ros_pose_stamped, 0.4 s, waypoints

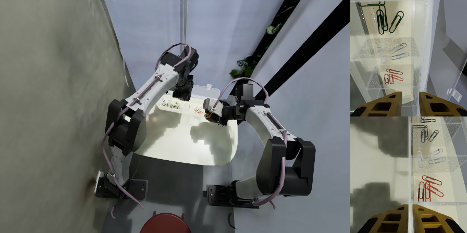R 323 -111 93, 18 70 -69, 98 -15 10, 2. L 395 -16 132, 11 -24 -96, 98 -15 15, 15. Camera 8 16 817, 38 2 -92, 7 -100 1
right_pose: {position: {x: 0.3228, y: -0.1106, z: 0.0928}, orientation: {x: -0.686, y: -0.613, z: -0.324, w: 0.220}}
right_gripper: {position: 0.0023}
left_pose: {position: {x: 0.3951, y: -0.0157, z: 0.1321}, orientation: {x: 0.758, y: 0.638, z: -0.038, w: 0.129}}
left_gripper: {position: 0.0152}

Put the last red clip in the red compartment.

right_pose: {position: {x: 0.2914, y: -0.1131, z: 0.0925}, orientation: {x: -0.690, y: -0.606, z: -0.310, w: 0.247}}
right_gripper: {position: 0.0000}
left_pose: {position: {x: 0.3752, y: 0.0432, z: 0.1470}, orientation: {x: 0.770, y: 0.632, z: -0.020, w: 0.084}}
left_gripper: {position: 0.0140}
